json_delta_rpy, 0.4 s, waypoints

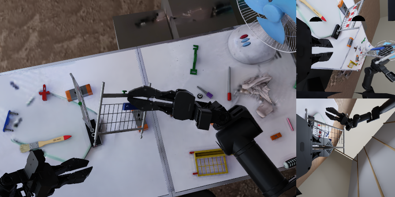R 450 -36 282, 46 89 8, 75 -43 50, 10. L 333 168 102, 8 -77 -64, -93 -28 22, 20. Camera 150 21 1112, 32 -11 -94, -33 -94 0

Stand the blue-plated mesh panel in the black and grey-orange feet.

{"right": {"position": {"x": -6.1, "y": 24.7, "z": -43.5}, "rotation": {"roll": -14.5, "pitch": -18.6, "yaw": -4.9}, "grip": 0.00}, "left": {"position": {"x": -0.4, "y": -0.7, "z": 0.4}, "rotation": {"roll": -0.2, "pitch": -0.1, "yaw": 0.0}}}
